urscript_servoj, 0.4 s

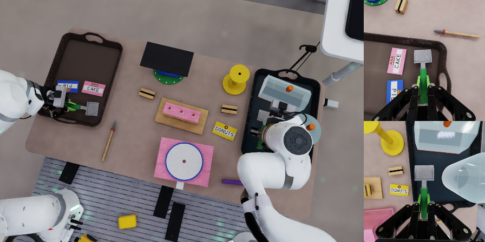R joints 1 -21 11 -150 1 142 15, 454 -337 111, 21 -2 -98, -6 -100 1, 19. L joints 18 -11 -3 -151 -36 133 124, 411 442 44, 8 -42 -91, -98 -18 0, 19. Camera 232 -73 1048, 21 5 -98, 22 -98 0
servoj([0.0109, -0.3652, 0.1980, -2.6192, 0.0220, 2.4870, 0.2623]) # right
rq_move(201) # right
servoj([0.3145, -0.1858, -0.0457, -2.6286, -0.6287, 2.3152, 2.1611]) # left
rq_move(201) # left

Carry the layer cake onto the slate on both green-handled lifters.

rq_move(255) # right
servoj([0.3363, -0.3102, -0.0406, -2.5882, -0.5518, 2.1646, 2.0665]) # left
rq_move(253) # left
